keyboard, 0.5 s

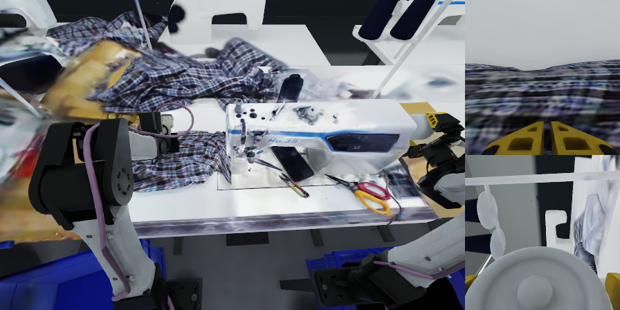R 584 421 412, -16 -8 98, -3 100 8, 93. L -225 576 459, -3 71 70, 100 0 4, 5. Camera 596, 2 82 57, 100 -3 0

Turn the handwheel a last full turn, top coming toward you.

R> a2 f16 s24 k19 j1 L> x1
